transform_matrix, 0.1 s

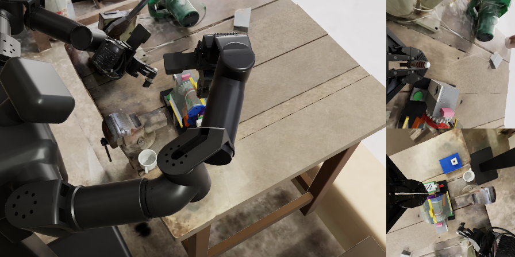R 487 -24 284, -3 23 -97, 34 92 21, 0. L 461 280 88, 58 14 -80, 21 -98 -1, 16. Camera 103 -640 1211, 27 47 -84, 87 -49 0
right matrix: -0.942 0.336 -0.026 0.487 0.321 0.918 0.234 -0.024 0.102 0.212 -0.972 0.284; gripper: 0.000
left matrix: 0.788 0.211 0.579 0.461 0.161 -0.977 0.137 0.280 0.595 -0.015 -0.804 0.088; gripper: 0.016

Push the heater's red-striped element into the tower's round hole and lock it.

right matrix: -0.942 0.335 -0.026 0.487 0.320 0.918 0.233 -0.024 0.102 0.211 -0.972 0.284
left matrix: 0.859 0.209 0.467 0.466 0.180 -0.978 0.108 0.279 0.479 -0.009 -0.878 0.093; gripper: 0.000
